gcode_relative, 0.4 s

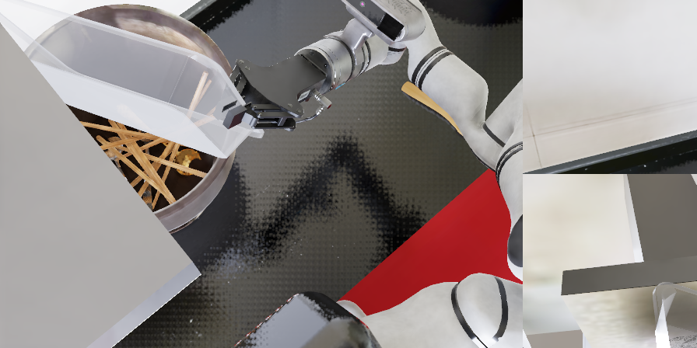R 294 -106 418, -5 84 54, 99 10 -5, 6. L 432 321 202, 79 -22 -57, -27 -96 -1, 66. Camera 102 14 944, 23 -19 -96, -64 -77 0

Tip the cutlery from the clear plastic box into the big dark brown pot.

T1 G91 G1 X-80.3 Y-70.4 Z-22.3 A-23.2 B-10.4 C-10.0 S0.0
